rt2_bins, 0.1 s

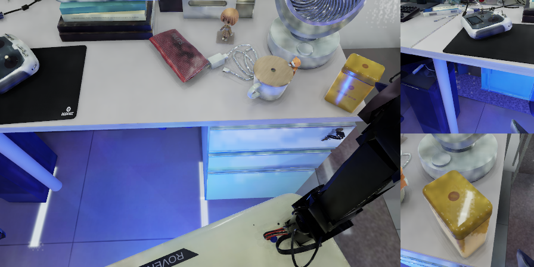R 167 -576 163, 84 -8 -53, -11 -99 -2, 86. L 235 301 108, 98 5 -21, 4 -100 -6, 87. Camera -38 -58 597, 48 -19 -86, -37 -93 0

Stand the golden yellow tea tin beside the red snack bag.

0 128 121 121 128 127 144 1 128 128 128 128 128 128 0
